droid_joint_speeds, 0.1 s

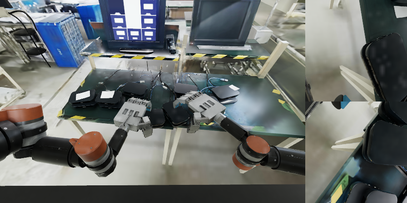R joints 136 -67 7 100 -38 -44 -94, 509 -175 122, 0 0 -100, -100 3 0, 124, tips -101 -39 148, -153 -186 136, -123 -202 135, -95 -221 132. L joints -144 -101 0 92 29 -85 100, 491 47 112, 0 0 -100, 97 26 0, 123, tips -104 42 146, -146 188 137, -114 201 137, -84 215 135. Torso joints 515. Base. Head 0 47. Camera 129 -1 679, 68 1 -73, 0 -100 -1

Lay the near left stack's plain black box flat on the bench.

[0.00, 0.00, 0.00, 0.00, 0.00, 0.00, 0.00, 0.11, 0.000, 0.000, 0.000, 0.000, 0.000, 0.000, 0.000, 0.000, 0.000, 0.000, 0.000, 0.000, 0.00, 0.00, 0.00, 0.00, 0.00, 0.00, 0.00, 0.14, 0.000, 0.000, 0.000, 0.000, 0.000, 0.000, 0.000, 0.000, 0.000, 0.000, 0.000, 0.000, 0.000, 0.049, -0.018, 0.02, 0.00, 0.00]
